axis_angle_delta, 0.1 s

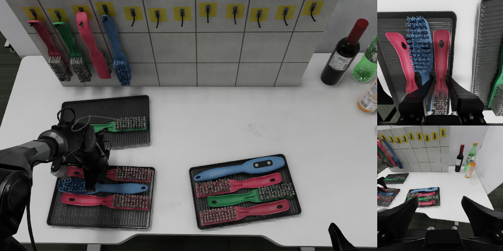R 102 -283 259, 86 16 -48, 13 -99 -10, 99. L 274 265 31, -2 0 -100, 100 -2 -2, 30. Camera -6 -2 853, 46 4 -89, 3 -100 -3

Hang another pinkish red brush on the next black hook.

right position: 0.0 0.0 0.0
left position: 0.0 0.1 -0.7; rotation: -0.14 0.89 0.42 0.2; gripper: 2.9
